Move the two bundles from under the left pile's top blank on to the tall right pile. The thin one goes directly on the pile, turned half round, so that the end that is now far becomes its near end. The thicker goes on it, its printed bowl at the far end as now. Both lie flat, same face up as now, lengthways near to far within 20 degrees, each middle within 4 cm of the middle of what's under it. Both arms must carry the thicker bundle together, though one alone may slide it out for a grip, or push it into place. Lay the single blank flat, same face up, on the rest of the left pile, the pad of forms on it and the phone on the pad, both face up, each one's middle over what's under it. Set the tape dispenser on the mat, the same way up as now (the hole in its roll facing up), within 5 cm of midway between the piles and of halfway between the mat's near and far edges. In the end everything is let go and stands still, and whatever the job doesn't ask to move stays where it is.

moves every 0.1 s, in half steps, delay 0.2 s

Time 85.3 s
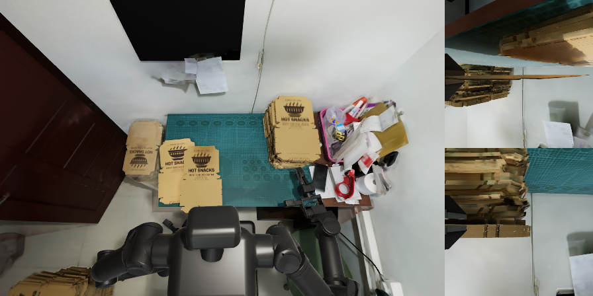C569 R600765317480512597500401512008e600725188 L469795277550500587499400501002e385739210

R536504474480502497508 L437498506497492501499
R548506483475504498508 L430498508498490499499e477466494
R548502489478504497505 L439498506500492500499e481470494
R553506487476504496505 L437502506499492502499
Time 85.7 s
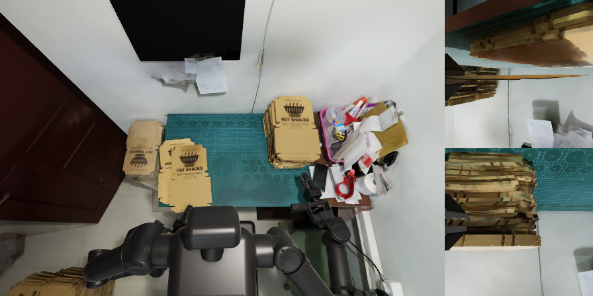C569 R606766312483525595500403526012e601718184 L457795278545501589499400502002e381734211

R562508485470504496505 L432506508498492499499
R546502490480504497500 L454504505
R546502490480504497506 L480518502499498502499
R560510485469506498505 L492532499
